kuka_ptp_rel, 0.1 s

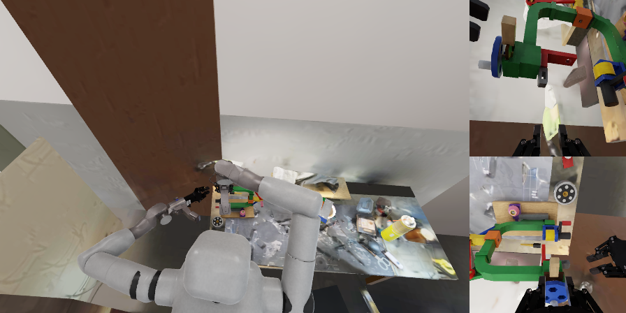R joints 132 4 -122 -81 21 -32 64, 438 37 293, 25 4 -97, -11 99 1, 26. L joints -37 67 64 -101 18 -17 10, 498 141 190, 65 -75 -13, -24 -4 -97, 22. Camera -102 -39 1193, 65 4 -76, 8 -100 2

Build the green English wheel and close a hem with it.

R: GRIP(26.1)
L: PTP_REL {A1 1.71, A2 0.12, A3 -0.97, A4 -0.70, A5 -5.27, A6 2.15, A7 -3.23}
L: GRIP(21.9)
